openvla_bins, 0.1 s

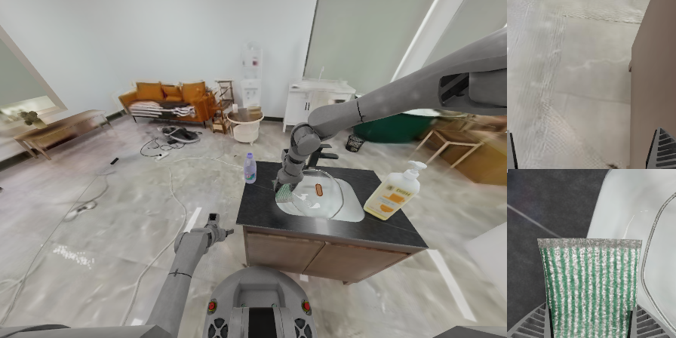R 148 106 722, -4 61 79, 99 -8 11, 69. L -182 356 841, 4 31 95, 100 -2 -3, 119. Base. Camera 640, 0 -75 -66

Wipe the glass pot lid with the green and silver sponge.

108 134 124 125 126 125 141 128 128 128 128 128 128 253 128 128 128
